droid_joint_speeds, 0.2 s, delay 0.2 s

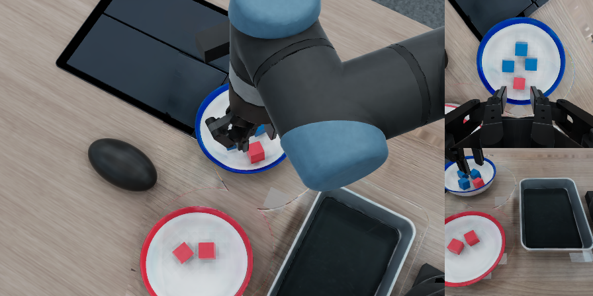R joints -218 -99 142 -133 -90 -4, 335 -89 81, 0 0 -100, -55 -83 0, 33. Camera 220 190 765, 19 -32 -93, -86 -51 0

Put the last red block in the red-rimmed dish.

[-0.01, 0.18, 0.09, -0.27, 0.00, 0.37, 0.61]
